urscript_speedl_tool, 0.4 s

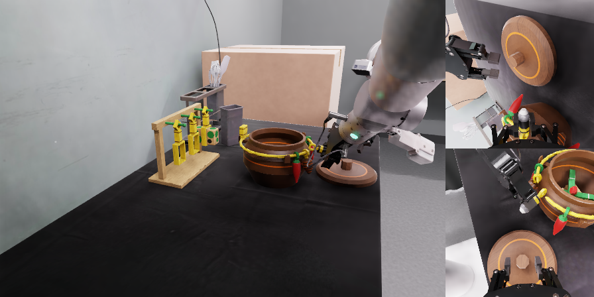R 319 285 743, -50 70 -51, -72 0 70, 39. L 234 272 672, -5 61 79, -29 75 -60, 17. Camera 364, -1 37 93, 100 2 0

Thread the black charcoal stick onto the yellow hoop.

speedl(in_tool([0.000, 0.000, 0.000, 0.00, 0.00, 0.00]), a=5) # right
rq_move(110) # right
speedl(in_tool([0.000, -0.002, 0.000, 0.00, 0.00, 0.00]), a=5) # left
rq_move(255) # left
